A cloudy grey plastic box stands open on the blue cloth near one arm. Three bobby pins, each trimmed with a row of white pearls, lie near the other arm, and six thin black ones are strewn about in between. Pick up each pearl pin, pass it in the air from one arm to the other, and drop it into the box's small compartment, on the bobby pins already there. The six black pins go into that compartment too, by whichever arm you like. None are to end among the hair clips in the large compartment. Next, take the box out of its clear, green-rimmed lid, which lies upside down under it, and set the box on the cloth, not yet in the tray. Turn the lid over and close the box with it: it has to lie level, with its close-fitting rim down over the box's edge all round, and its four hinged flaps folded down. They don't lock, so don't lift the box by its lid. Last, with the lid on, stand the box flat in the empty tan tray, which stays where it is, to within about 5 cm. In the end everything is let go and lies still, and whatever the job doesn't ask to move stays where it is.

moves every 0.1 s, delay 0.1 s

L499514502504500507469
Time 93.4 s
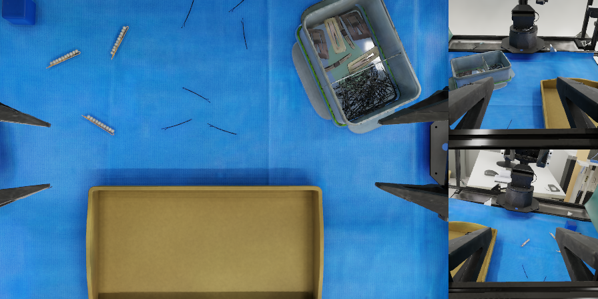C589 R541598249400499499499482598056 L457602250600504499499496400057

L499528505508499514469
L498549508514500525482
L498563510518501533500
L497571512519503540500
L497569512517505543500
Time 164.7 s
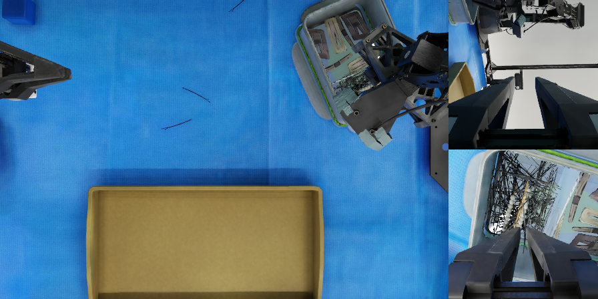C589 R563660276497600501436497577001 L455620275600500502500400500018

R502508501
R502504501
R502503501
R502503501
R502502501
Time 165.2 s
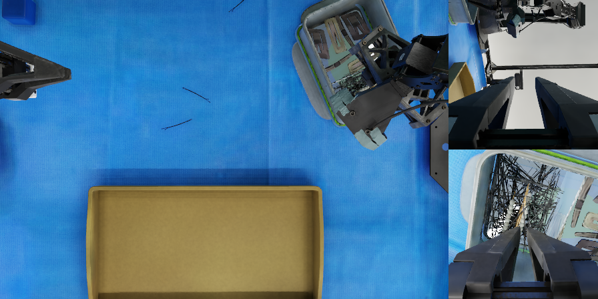C589 R563662276497600501436497577001 L455620275600500502500400500018

R502502501
R502501500
R501501500
hold
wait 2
R500500500500500500517
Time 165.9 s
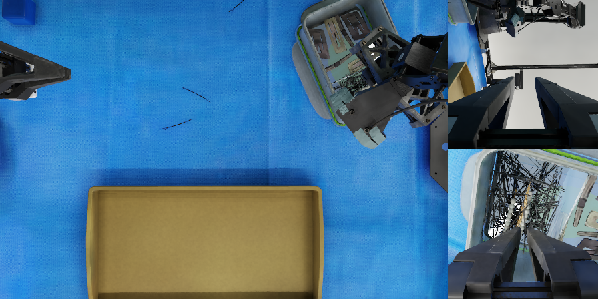C589 R564663276498600501436498577001 L455620275600500502500400500018

R500500500500500500517
R500500500500500500512
hold
hold
hold
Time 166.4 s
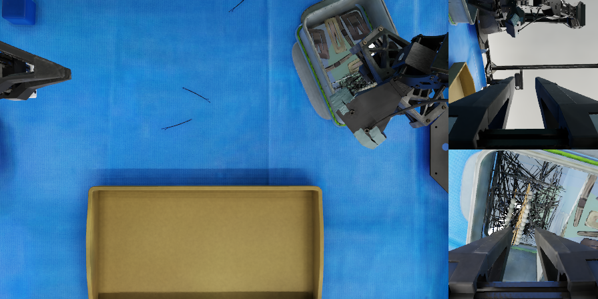C589 R564663276498600501436498577016 L455620275600500502500400500018

hold
R498485501
R496469502
R474462519502500504500
R455463533504500507500
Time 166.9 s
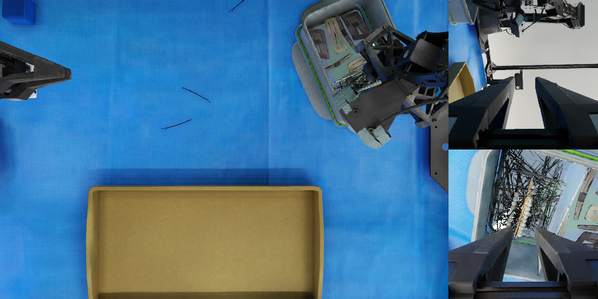C589 R564658277500600500437499577016 L455620275600500502500400500018

R441476545503500505505
R435487549501499503505
R433497550501498502500
R433501550501498502500
R436511547501497501500
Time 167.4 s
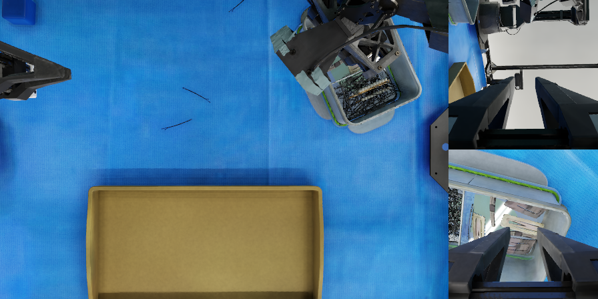C589 R539653295496600502437496577021 L455620275600500502500400500018

R440521544500497499500
R444529541499496499500
R447533540499496500500
R457526533501497501500
R466516525501498502500
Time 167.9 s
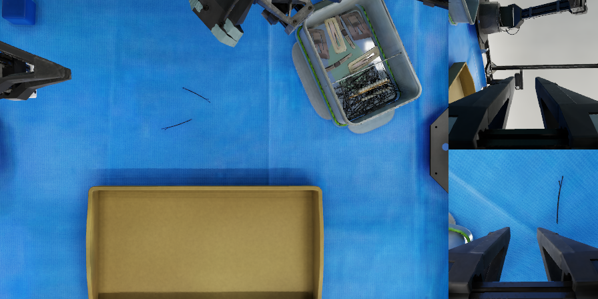C589 R517668312501600500433501575021 L455620275600500502500400500018

R478502514502498503500
R487493508502499503500
R491488506502499504500
R493487505502499503500
R493487504502499503500
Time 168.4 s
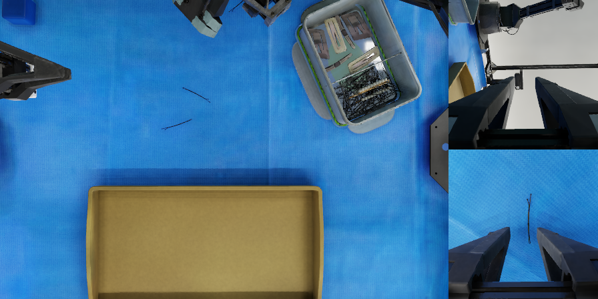C589 R511673316501600499433501574021 L455620275600500502500400500018

R493487504502499503500
R494488503501499503500
R495490502
R497492501
R498493501
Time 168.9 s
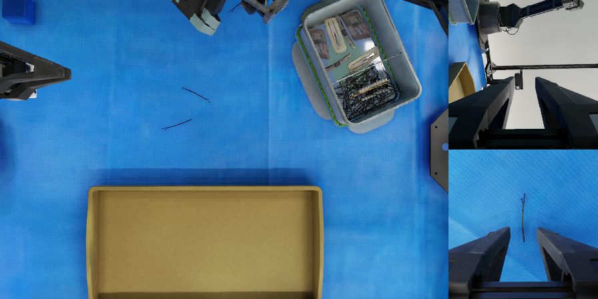C589 R510672317500600500432500573021 L455620275600500502500400500018

R499496500
R499497500
hold
hold
hold
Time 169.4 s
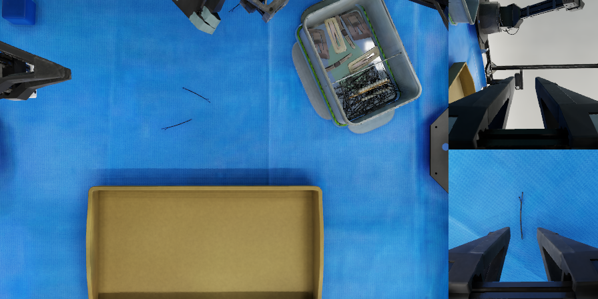C589 R509670317498600500432499573021 L455620275600500502500400500018

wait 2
R501505499500501500500
R502512497
R502515497
R503518496
R504518496
R505519495499501497500
R506521494498501497500
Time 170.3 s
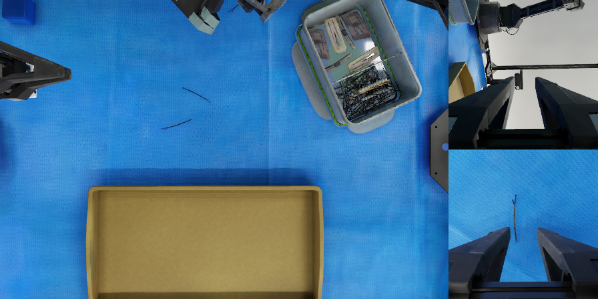C589 R508671318496600502432495573021 L455620275600500502500400500018

R507522495498501496500
R506520494498501496500
R506517494498501497500
R506515495498500497500
R506514494498500497500
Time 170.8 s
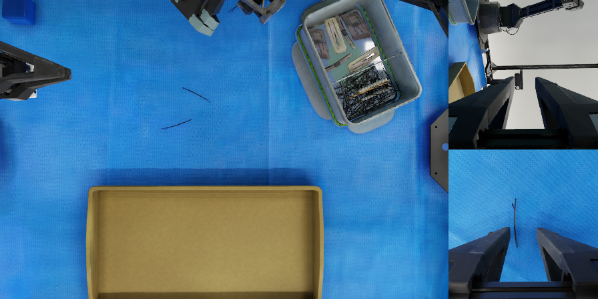C589 R508673318496600502433496574021 L455620275600500502500400500018

R506514495498500497500
R506514495498501497500
R505511496
R503506497
R501503498
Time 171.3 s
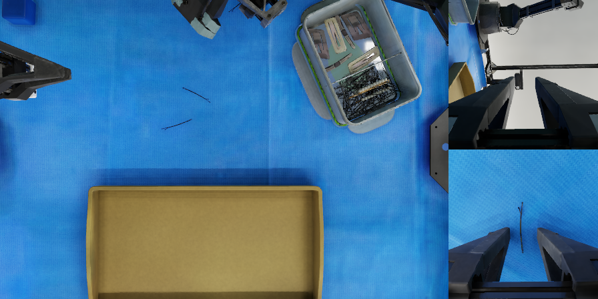C589 R510676317498600501433498574021 L455620275600500502500400500018

R500502498
R500502499
R500502499500500499478
R500502499500500499478
R500501500500500499490
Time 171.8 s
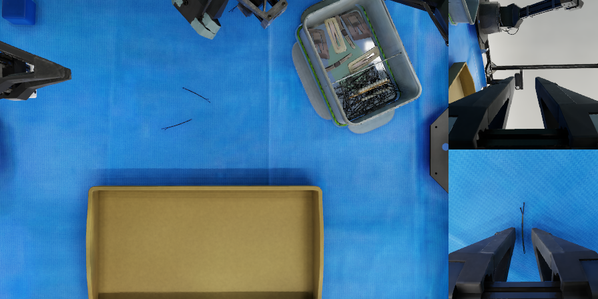C589 R510676317498600500433499575006 L455620275600500502500400500018

hold
hold
hold
hold
hold
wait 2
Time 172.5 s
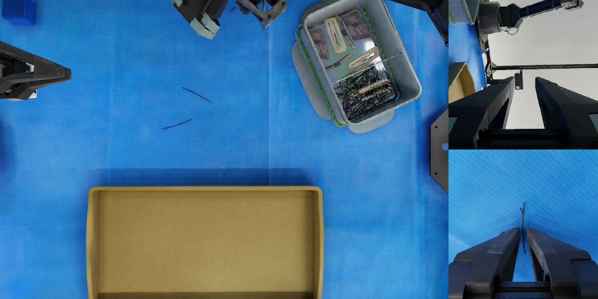C589 R510676317499600500434499575001 L455620275600500502500400500018

R502488496501499501499
R504475493
R517466474
R526460457501497501499
R531462444500495500499
R534468440500494500499
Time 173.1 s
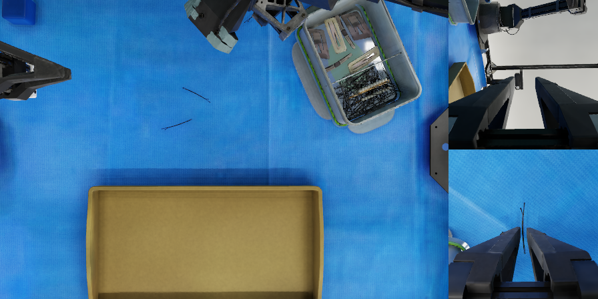C589 R518668307501600500433501574001 L455620275600500502500400500018

R537472441500493501499
R538473441500493502499
R538475441501492503499
R539477441501491504499
R547480452502494505499
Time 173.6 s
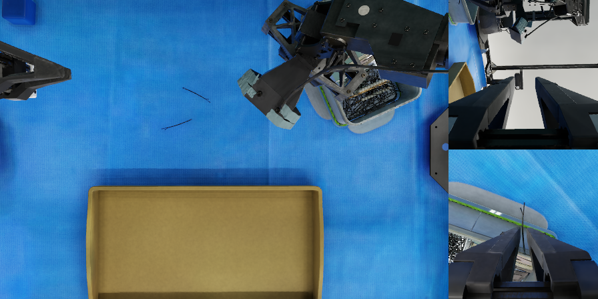C589 R534656282500600500425499567001 L455620275600500502500400500018

R556482465502499506499
R562493490501509504499
R564504509500517501499
R549522515498517497499
R531532512497512495499
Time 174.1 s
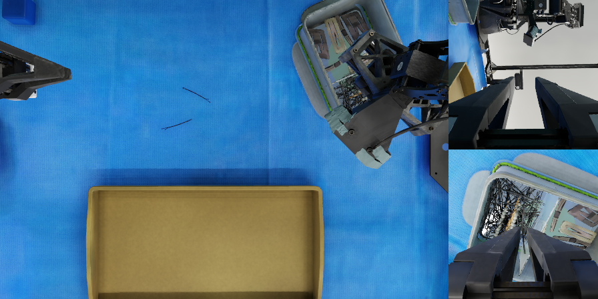C589 R558652274494600503431494572001 L455620275600500502500400500018

R515533504498505495499
R507528501498502497499
R504517500
R503510500
R503506499
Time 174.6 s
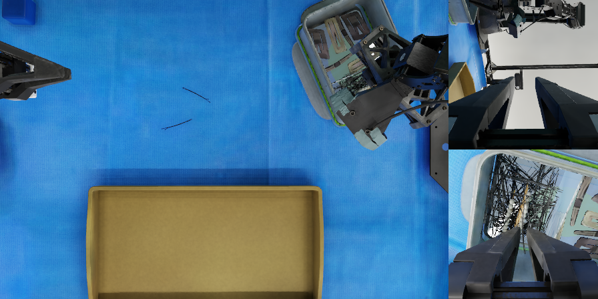C589 R563661276497600501437497577001 L455620275600500502500400500018

R503505499
R504505499
R504504499
R502503499
R501502500
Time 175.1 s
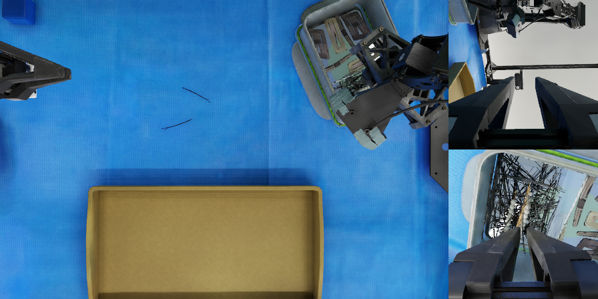C589 R564662276498600501437498578001 L455620275600500502500400500018

hold
hold
hold
hold
R500500500500500500517
R500500500500500500517
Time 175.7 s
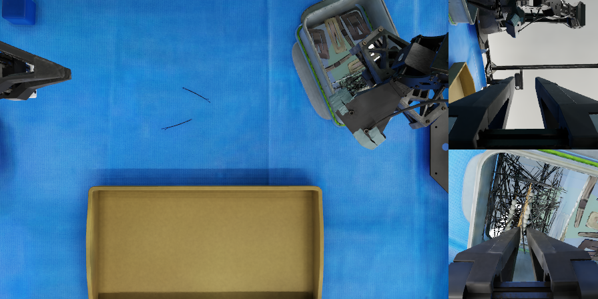C589 R564663276498600500437499577003 L455620275600500502500400500018

R500500500500500500512
hold
hold
hold
hold
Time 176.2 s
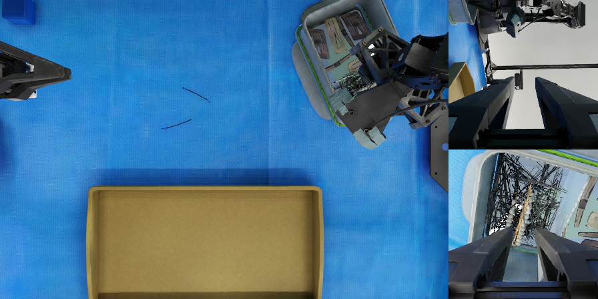C589 R564663276498600500437499577016 L455620275600500502500400500018

R499486500
R497472500
R474464501502510504500
R451463502503519507500
R434477501502523504505
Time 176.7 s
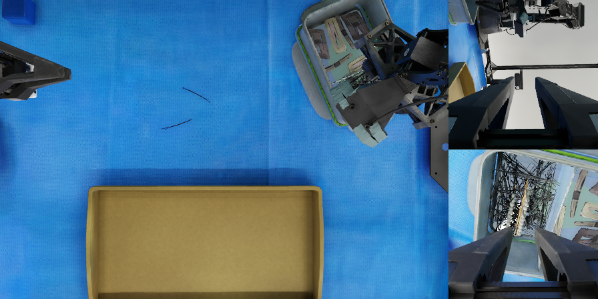C589 R561655276498600500444499583016 L455620275600500502500400500018

R427492500500524500505
R427505500499525498500
R428512500500526497500
R430515499500527498500
R430516499501527499500
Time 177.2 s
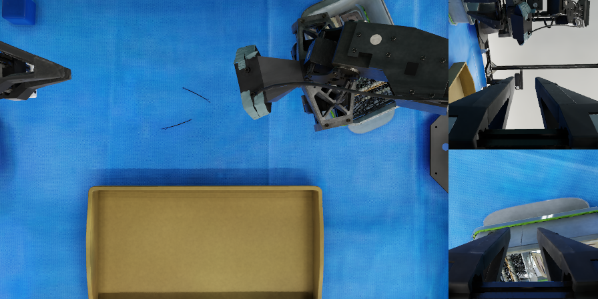C589 R532657276502600500483501599021 L455620275600500502500400500018

R430516499502528501500
R429516499502528502500
R429515499502528504500
R429514499503529505500
R441509498502522505500
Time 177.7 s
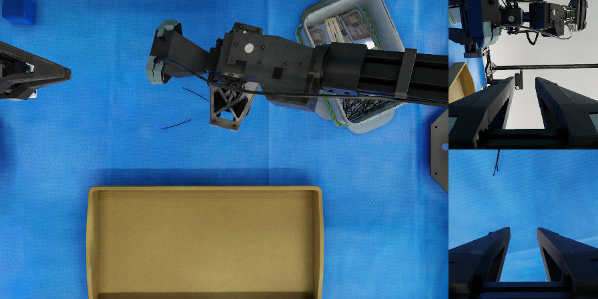C589 R505668277504600499530500595021 L455620275600500502500400500018

R453503497502513505500
R471495498502505504500
R482489498502502504500
R489487498502500504500
R490486498501500504500
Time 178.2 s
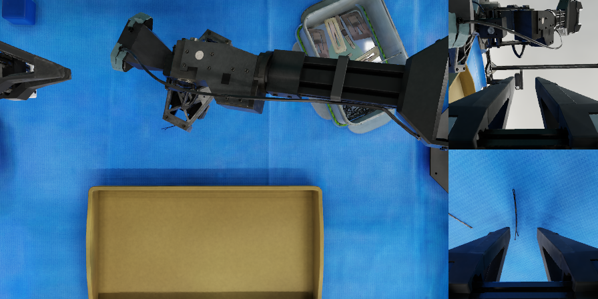C589 R493673276503600499546499589021 L455620275600500502500400500018

R491487498501499504500
R491487498502499504500
R493488498501499503500
R494489498
R496490500
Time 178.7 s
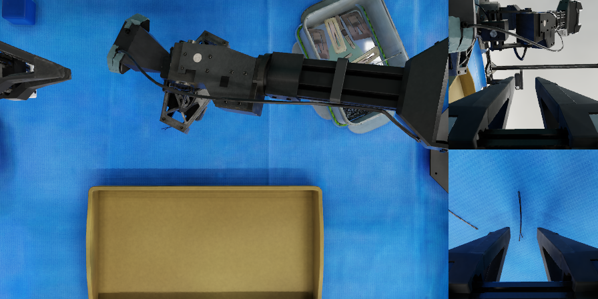C589 R491672276502600500545499589021 L455620275600500502500400500018

R498492501
R499495501
R499497501
hold
hold
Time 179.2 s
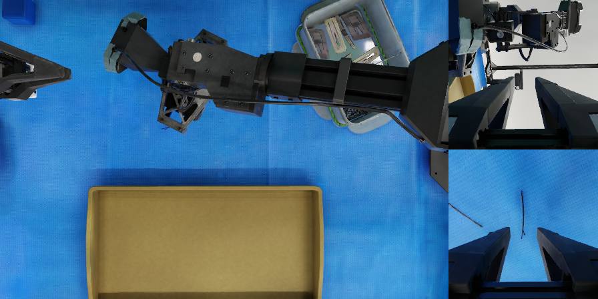C589 R491670276500600500545500589021 L455620275600500502500400500018

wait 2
R499506501
R498511501501501501500
R499514501
R501518500
R505520498
R507522498499500496500
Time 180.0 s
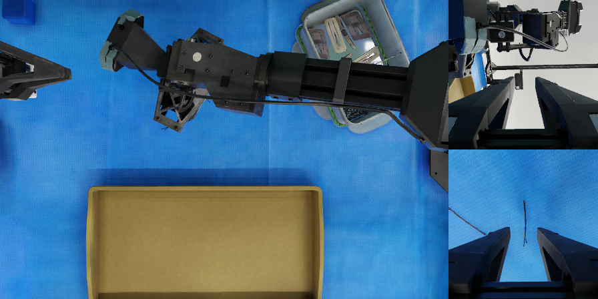C589 R488670276496600501545501589021 L455620275600500502500400500018

R507522498499500496500
R507522498499500496500
R507519498499500496500
R507517498499500496500
R507516498499500496500
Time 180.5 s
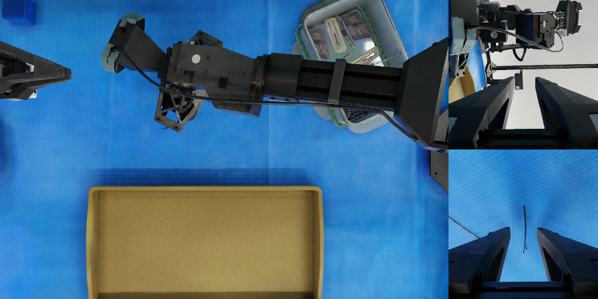C589 R488673276496600501546501589021 L455620275600500502500400500018

R507515498499500497500
R507514498499500497500
R507514497499500497500
R505511499
R504508499
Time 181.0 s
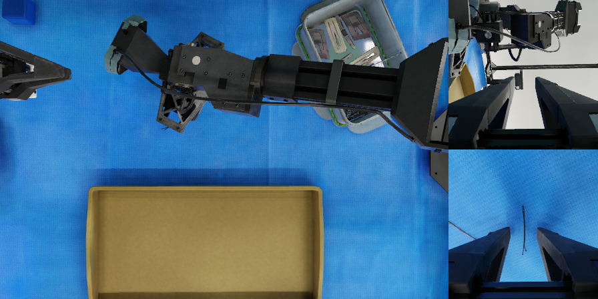C589 R489675276498600501546500589021 L455620275600500502500400500018

R503504500
R502503500
R502503499
R502503499
R501502499
R502503499500500499478
R502502500500500499478
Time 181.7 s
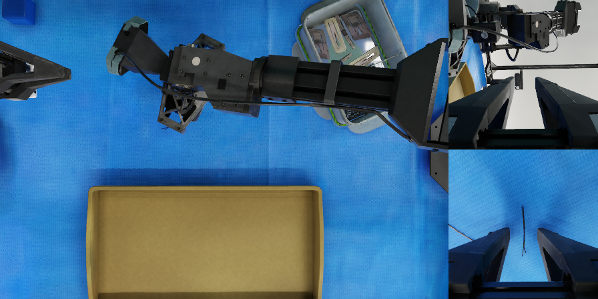C589 R489676276499600501546500589015 L455620275600500502500400500018

R501502499500500499490
R501503498
R501502498
R501502499
R501502499
R501502499
R501502499
R501502499
R501502499
R501502499
R501502499
R501502499
R505489499500498500499
R509476498500496501499
R530466494500489500499
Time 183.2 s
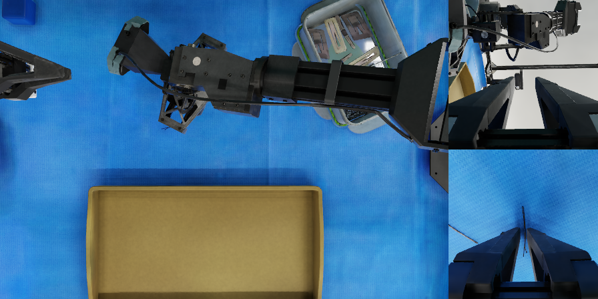C589 R491676276500600501545499589001 L455620275600500502500400500018

R546458492500483500499
R557459491500480501499
R562464490500479500499
R564469490500480501499
R565471490500480502499
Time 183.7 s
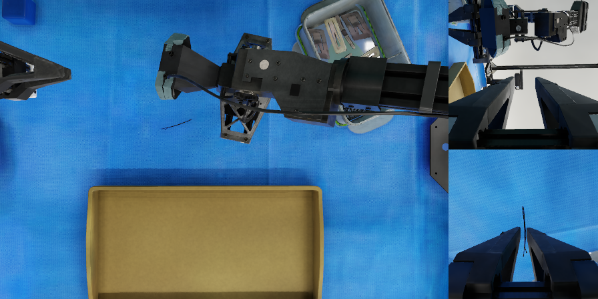C589 R513663272503600500519499598001 L455620275600500502500400500018

R566473492500480504499
R566474492500481505499
R567479500501485506499
R569484508502489506499
R567496518502495504499
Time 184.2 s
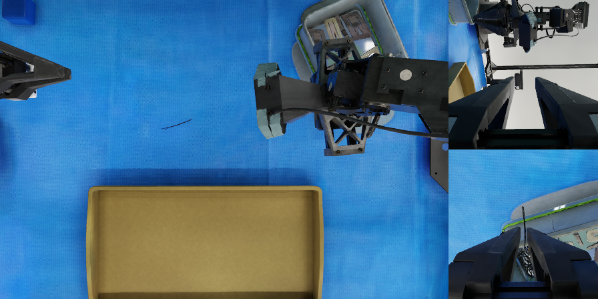C589 R543652268497600501488499599001 L455620275600500502500400500018

R564505523
R546520519500500498499
R530532512498500495499
R514532505498499495499
R507527502498500497499
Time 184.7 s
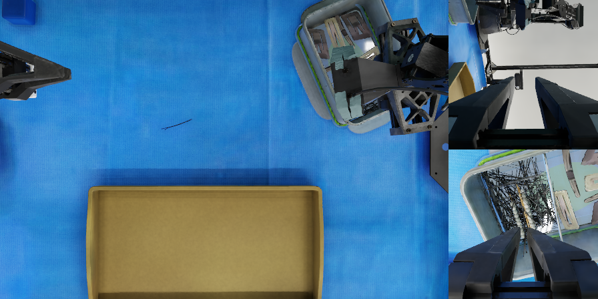C589 R563657275497600502484497599001 L455620275600500502500400500018

R503517502
R503510501
R503506500
R503504501
R502504500
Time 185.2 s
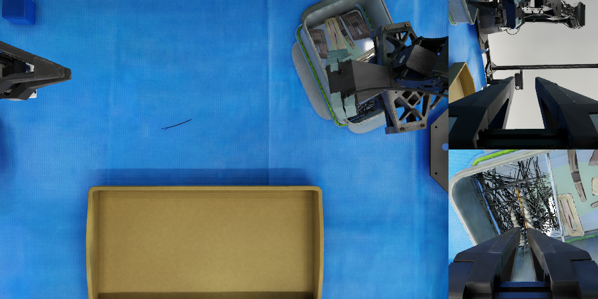C589 R563662276498600502484498599001 L455620275600500502500400500018

R502503501
R502503501
R502502500
hold
hold
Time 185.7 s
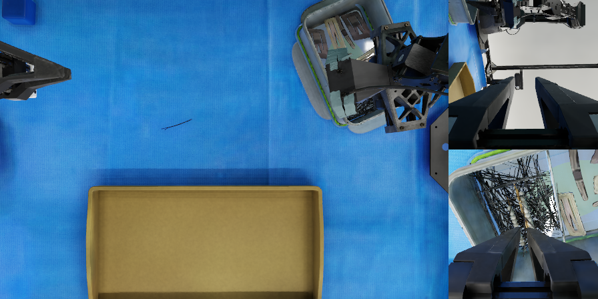C589 R564663276499600501485499599001 L455620275600500502500400500018

hold
hold
R499500501500500500517
R500500500500500500517
R499499500500500500512
hold
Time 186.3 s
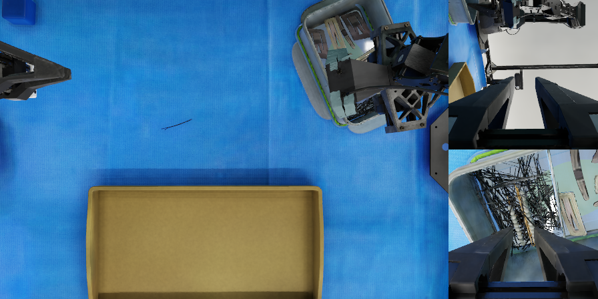C589 R564663276499600501485499599016 L455620275600500502500400500018

hold
hold
hold
R497484500
R495469499501499501500
R469462497502495504500
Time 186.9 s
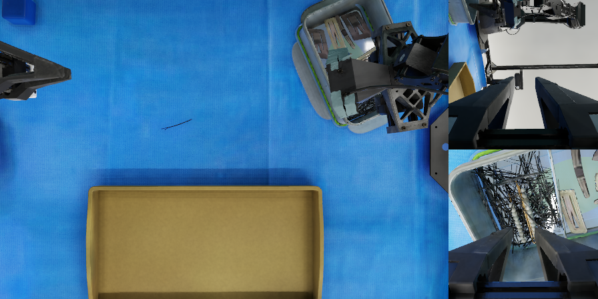C589 R565661276500600500485500599016 L455620275600500502500400500018

R445466492502491505500
R427482488501489501505
R422497487499490497505
R423510487499493495500
R425515488499495495500
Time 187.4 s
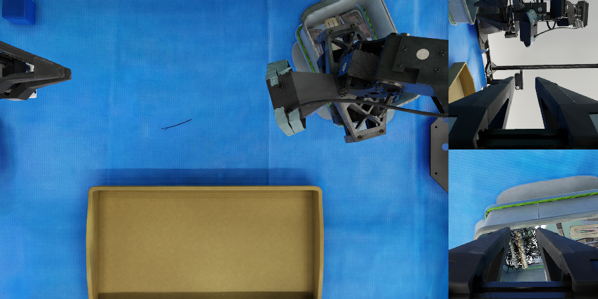C589 R540653272500600500473500596021 L455620275600500502500400500018

R425517488500496497500
R425518488500496499500
R425518487
R425517487501499503500
R425516486501499505500
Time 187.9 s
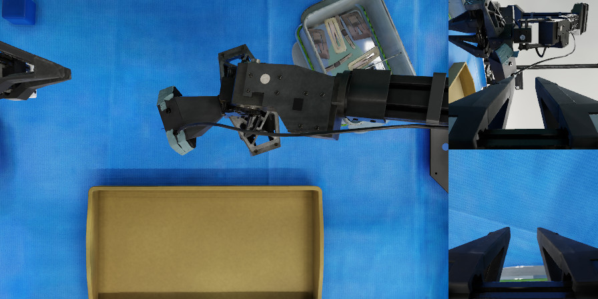C589 R509663267506600499469503595021 L455620275600500502500400500018

R424515486502499506500
R438509488502500506500
R452504490501500506500
R471496494501500505500
R484491497501500504500
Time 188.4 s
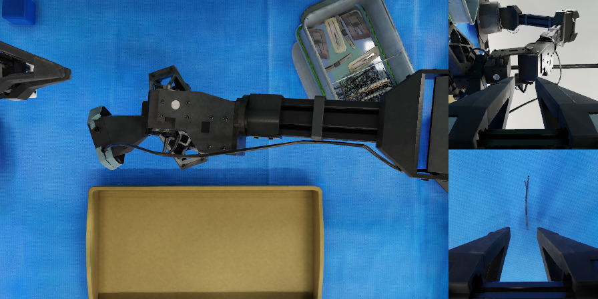C589 R485673263502600500468501595021 L455620275600500502500400500018

R491487498501500504500
R493488497500500503500
R493487497500500503500
R493488497500500503500
R495490498
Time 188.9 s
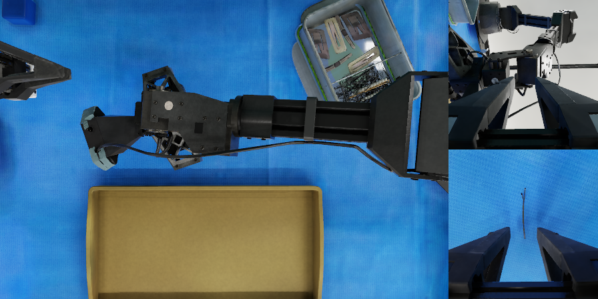C589 R483672263501600500469500595021 L455620275600500502500400500018

R496491498
R497493499
R498493499
R498494500
R499495500
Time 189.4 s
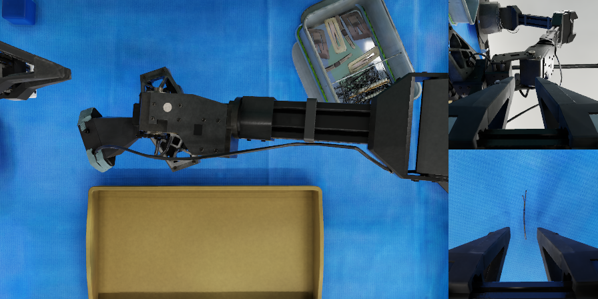C589 R482671262500600500469500595021 L455620275600500502500400500018

R499497499
hold
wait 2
R499505500
R497509500
R498513500
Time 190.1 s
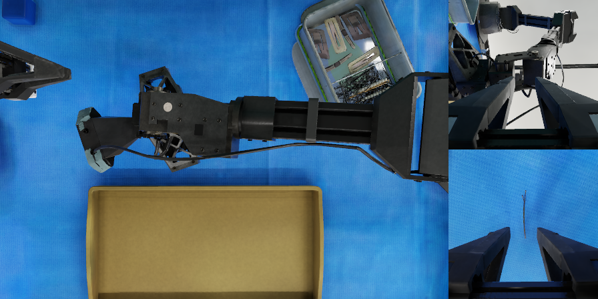C589 R481670262499600500469499595021 L455620275600500502500400500018

R499517500
R501520500
R502521500
R503520500
R504520500
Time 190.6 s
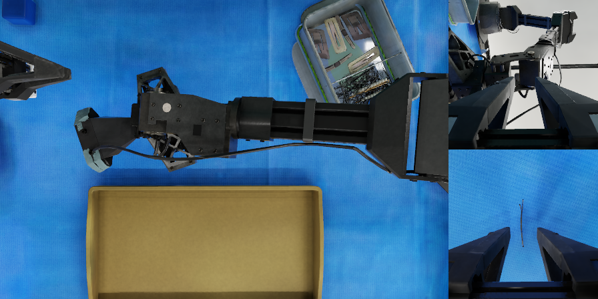C589 R480672262497600500469499595021 L455620275600500502500400500018

R504518500
R505516500
R506515500
R506515500
R506515500
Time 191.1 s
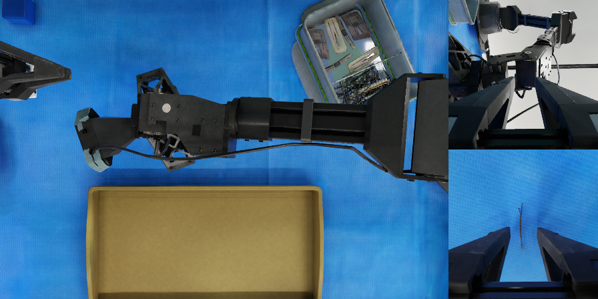C589 R479673262497600501469498595021 L455620275600500502500400500018

R506512500
R504507500
R503505500
hold
hold
